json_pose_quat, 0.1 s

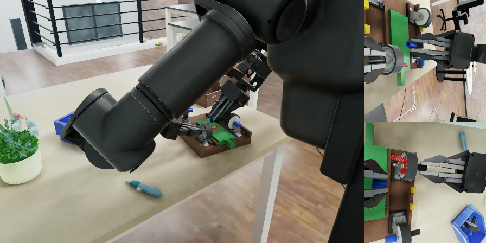R 302 -3 99, 27 56 -79, 96 -18 20, 16. L 292 99 86, -18 -89 -43, -98 20 -1, 13. Camera -322 627 551, 69 -54 -47, -62 -79 0
{"right": {"position": [0.302, -0.003, 0.099], "rotation": [0.126, -0.706, -0.628, -0.301], "gripper": 0.016}, "left": {"position": [0.292, 0.099, 0.086], "rotation": [0.412, 0.531, -0.657, 0.341], "gripper": 0.013}}

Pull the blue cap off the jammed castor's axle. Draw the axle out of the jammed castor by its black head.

{"right": {"position": [0.335, -0.015, 0.100], "rotation": [0.167, -0.733, -0.609, -0.252], "gripper": 0.000}, "left": {"rotation": [0.412, 0.530, -0.658, 0.341], "gripper": 0.000}}
